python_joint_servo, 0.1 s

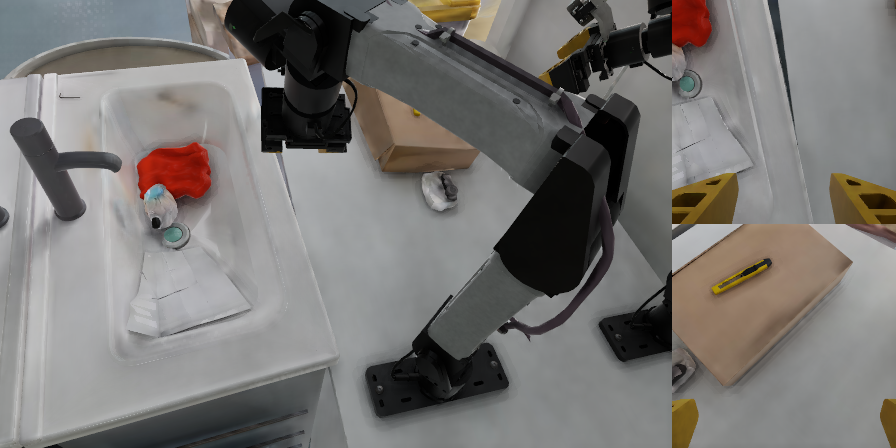R joints -3 92 77 -38 -32 -33, 417 -125 214, 55 51 -66, 67 -74 -2, 94. L joints 36 85 87 -75 15 42, 275 348 226, 38 -2 -92, -13 -99 -3, 47. Camera -169 448 670, 56 -21 -80, -23 -97 9
right.servo_j([-0.044, 1.601, 1.352, -0.656, -0.552, -0.572])
right.gripper.move(0.094)
left.servo_j([0.636, 1.488, 1.524, -1.304, 0.256, 0.736])
left.gripper.move(0.047)

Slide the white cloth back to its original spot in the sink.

left.servo_j([0.617, 1.484, 1.533, -1.316, 0.279, 0.728])
left.gripper.move(0.048)
